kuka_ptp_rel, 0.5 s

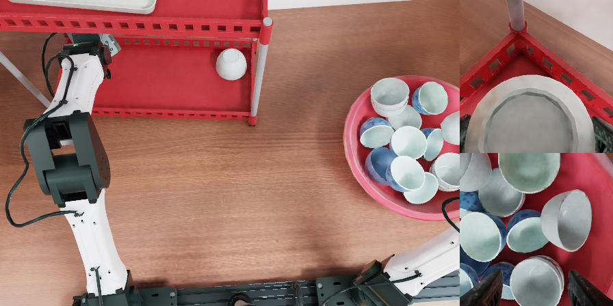R joints -52 118 114 -84 -24 -50, 308 -515 191, 32 22 -92, 3 -97 -22, 45. L joints 4 136 110 -24 -19 -24, 603 350 90, 58 37 -73, 57 -82 3, 78. Camera 33 38 899, 33 -2 -95, -6 -100 0

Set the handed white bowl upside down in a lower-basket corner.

R: PTP_REL {A1 -0.53, A2 0.76, A3 0.20, A4 -0.15, A5 -0.86, A6 -2.78}
R: GRIP(46.3)
L: PTP_REL {A1 0.08, A2 0.14, A3 -0.45, A4 0.44, A5 0.17, A6 -0.08}
L: GRIP(36.9)
